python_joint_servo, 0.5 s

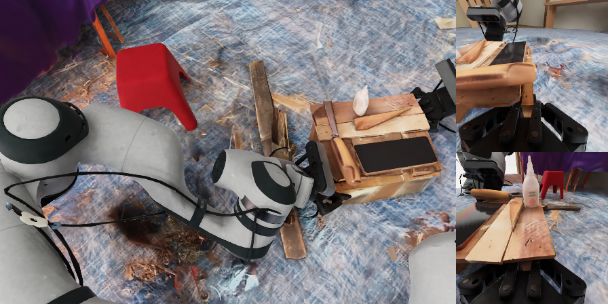R joints 93 -72 -121 -98 -12 110 -117, 515 -432 61, 2 83 -55, 100 -2 1, 24. L joints -156 -79 110 -137 -31 203 117, 331 -244 60, -2 -83 -56, -100 1 1, 24. Camera 13 9 856, 51 2 -86, -9 -99 -8
right.servo_j([1.627, -1.249, -2.113, -1.715, -0.210, 1.912, -2.039])
right.gripper.move(0.024)
left.servo_j([-2.730, -1.384, 1.920, -2.398, -0.546, 3.549, 2.050])
left.gripper.move(0.024)

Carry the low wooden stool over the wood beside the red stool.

right.servo_j([1.607, -1.213, -2.077, -1.724, -0.193, 1.870, -2.015])
right.gripper.move(0.000)
left.servo_j([-2.720, -1.287, 1.869, -2.432, -0.596, 3.532, 1.995])
left.gripper.move(0.000)
